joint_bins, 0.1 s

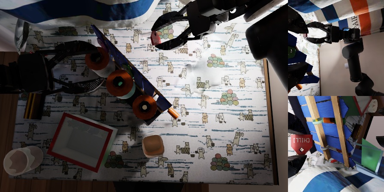R joints -22 -26 31 -90 9 -1 74, 408 -7 202, -8 78 -62, 94 26 22, 42. L joints 31 50 1 -113 26 -21 -53, 288 141 296, 24 -95 -19, -96 -21 -17, 63. Camera 157 24 691, 15 2 -99, 2 -100 -1

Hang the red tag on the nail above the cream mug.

131 128 128 128 127 106 122 0 120 126 122 137 148 131 113 154
